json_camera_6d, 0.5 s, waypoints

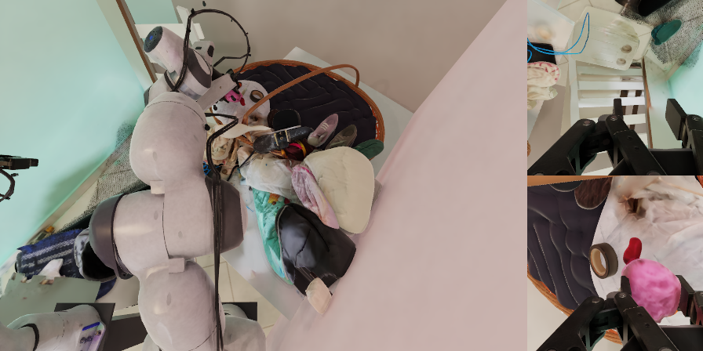R -115 -287 874, 43 8 90, -79 52 33, 44. L -640 -37 654, 7 -3 100, -99 -14 7, 45. Camera 975, 0 -44 -90
{"right": {"position": [-0.115, -0.287, 0.874], "rotation": [0.439, 0.851, -0.287, -0.791, 0.518, 0.325], "gripper": 0.044}, "left": {"position": [-0.640, -0.037, 0.654], "rotation": [-0.133, 0.990, 0.038, -0.989, -0.135, 0.066], "gripper": 0.045}}

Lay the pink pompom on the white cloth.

{"right": {"position": [-0.115, -0.289, 0.876], "rotation": [0.447, 0.847, -0.287, -0.789, 0.525, 0.320], "gripper": 0.004}, "left": {"position": [-0.640, -0.038, 0.654], "rotation": [-0.134, 0.990, 0.035, -0.988, -0.137, 0.068], "gripper": 0.044}}
